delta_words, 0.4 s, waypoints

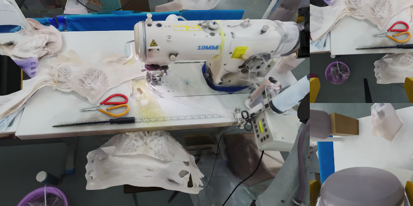R 495 343 509, 25 76 60, 6 60 -79, 93. L -285 246 200, -2 87 49, 100 -1 6, 94. Camera 554, 4 83 56, 100 -4 0

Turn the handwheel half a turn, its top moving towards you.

R left 1 down 7 near 5 tipaway 15 tipleft 2 close 18 L right 0 tipaway 0 open 1
